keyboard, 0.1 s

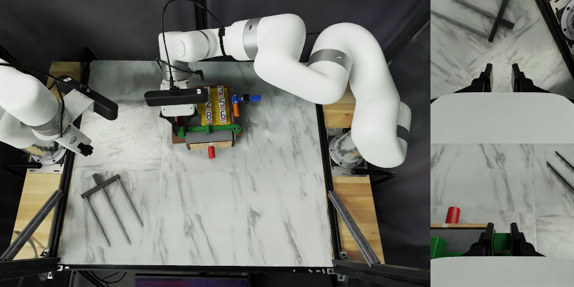R -114 859 346, 3 71 -71, -100 -2 -7, 20. L -367 747 253, 0 100 0, -82 0 57, 26. Camera 991, 0 94 33, 100 0 0

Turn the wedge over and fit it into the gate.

R> f3 x3
